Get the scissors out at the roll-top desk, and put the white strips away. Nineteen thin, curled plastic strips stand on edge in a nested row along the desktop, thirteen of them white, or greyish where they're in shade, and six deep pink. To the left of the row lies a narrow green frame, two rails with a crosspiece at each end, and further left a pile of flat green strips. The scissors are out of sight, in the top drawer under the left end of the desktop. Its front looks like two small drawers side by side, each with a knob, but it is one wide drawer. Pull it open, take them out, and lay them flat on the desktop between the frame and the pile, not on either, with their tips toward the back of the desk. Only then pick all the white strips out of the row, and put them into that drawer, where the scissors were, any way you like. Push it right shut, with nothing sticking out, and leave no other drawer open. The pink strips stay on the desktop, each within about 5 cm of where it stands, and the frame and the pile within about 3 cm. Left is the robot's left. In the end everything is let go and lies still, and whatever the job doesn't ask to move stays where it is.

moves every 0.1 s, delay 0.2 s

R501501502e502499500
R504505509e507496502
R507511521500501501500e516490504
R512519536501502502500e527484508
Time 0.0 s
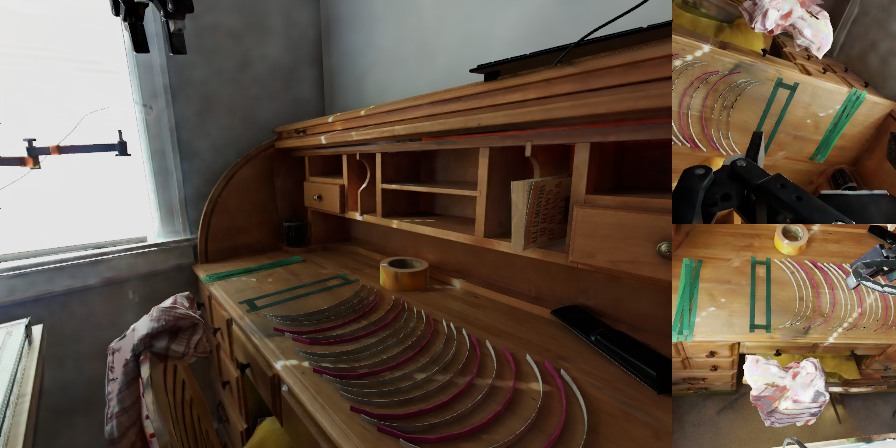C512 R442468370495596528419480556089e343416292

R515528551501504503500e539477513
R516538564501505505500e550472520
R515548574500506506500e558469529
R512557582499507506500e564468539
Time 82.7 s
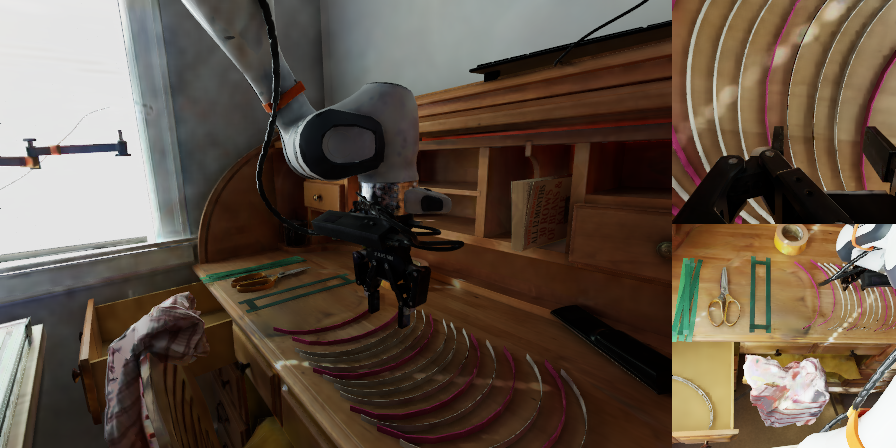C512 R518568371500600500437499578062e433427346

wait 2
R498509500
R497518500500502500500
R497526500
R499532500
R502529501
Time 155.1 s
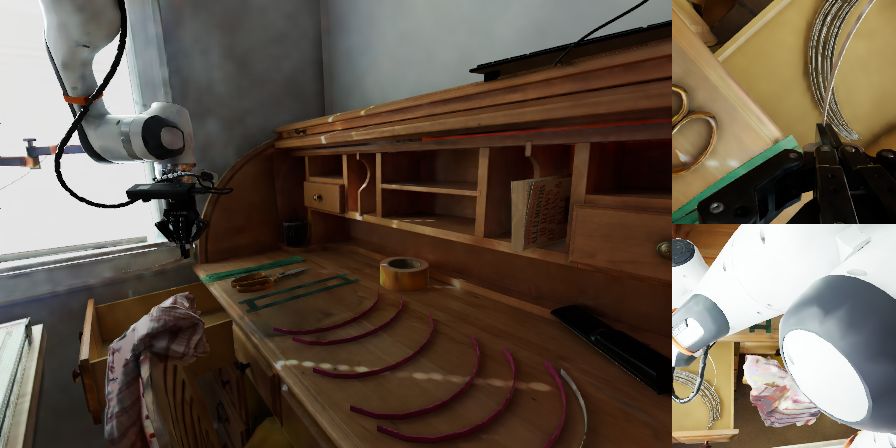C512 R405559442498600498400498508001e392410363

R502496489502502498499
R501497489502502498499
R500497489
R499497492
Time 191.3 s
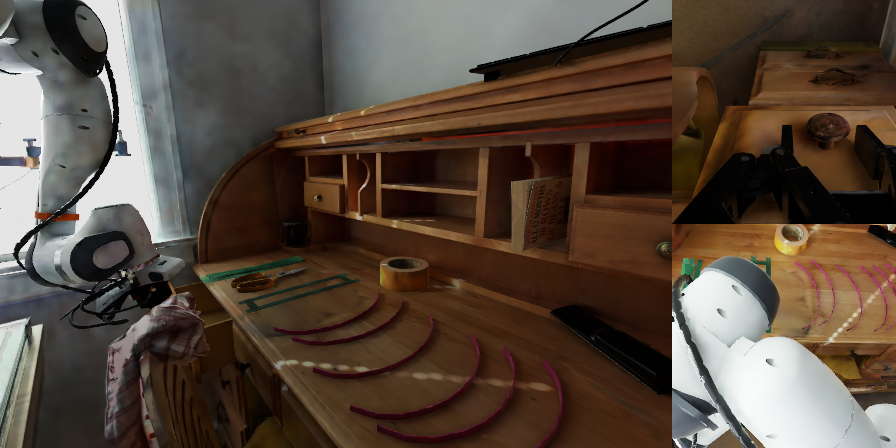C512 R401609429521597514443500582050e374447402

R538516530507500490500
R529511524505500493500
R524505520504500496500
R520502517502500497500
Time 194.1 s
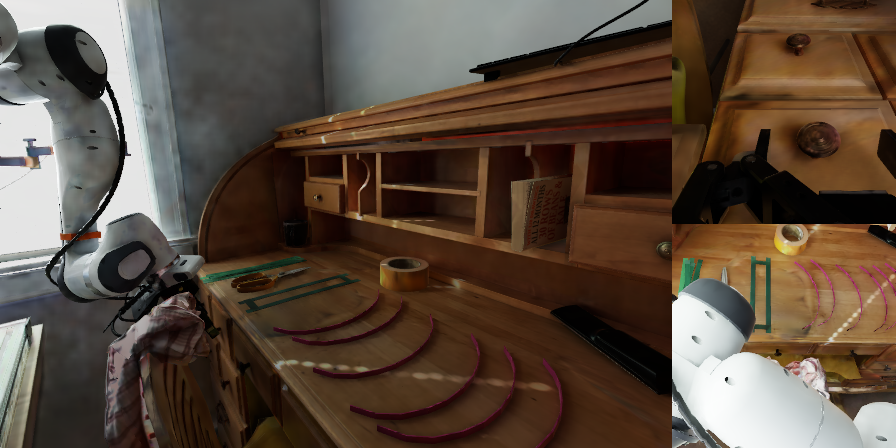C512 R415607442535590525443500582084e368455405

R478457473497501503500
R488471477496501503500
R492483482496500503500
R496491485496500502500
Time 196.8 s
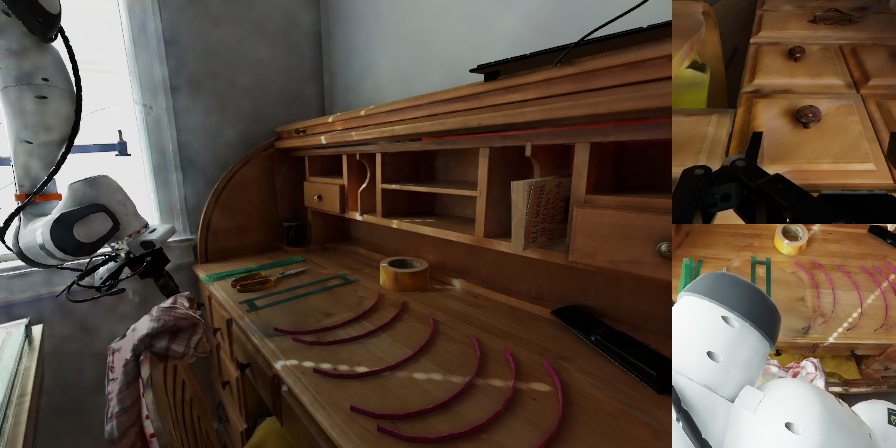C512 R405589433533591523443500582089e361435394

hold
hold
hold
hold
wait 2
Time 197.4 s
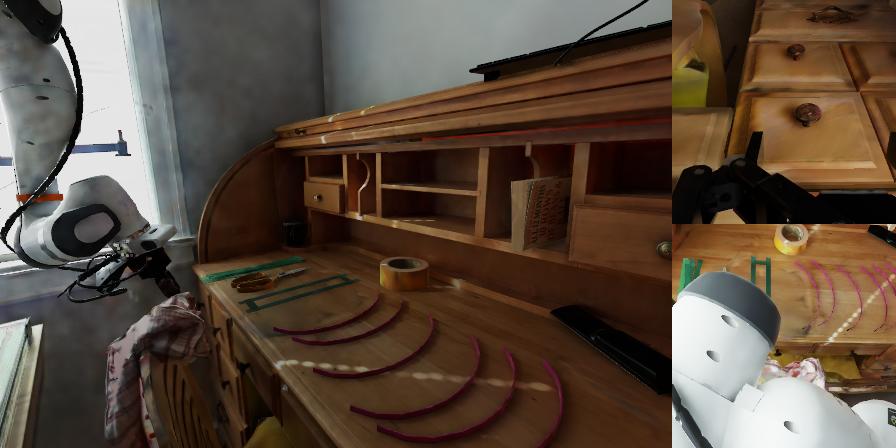C512 R406589434533591523443500582089e361435394

hold
hold
hold
hold
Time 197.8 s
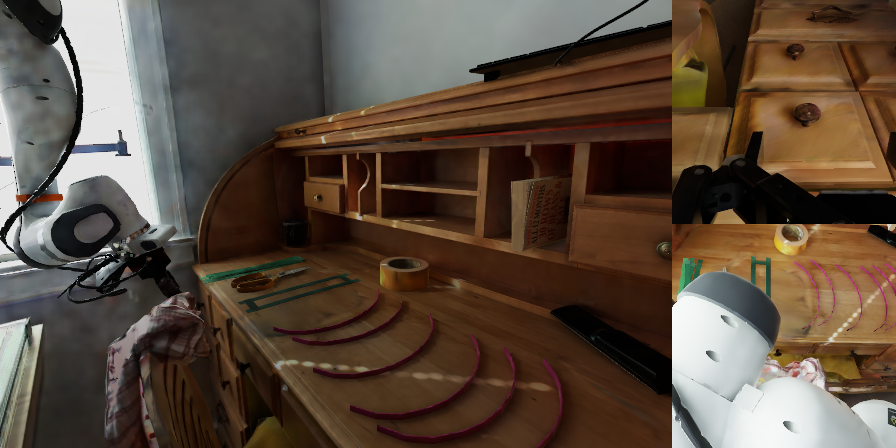C512 R406589434533591524443500582089e361435394

hold
hold
hold
hold
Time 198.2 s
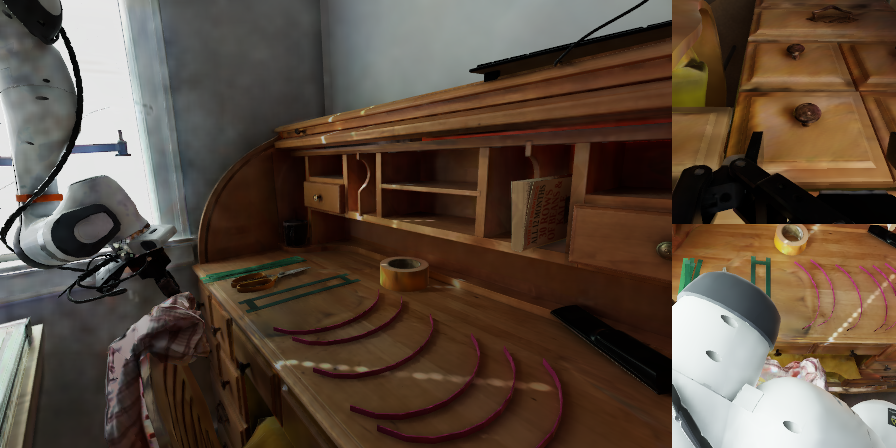C512 R406589434533591524443500582089e361435394

done
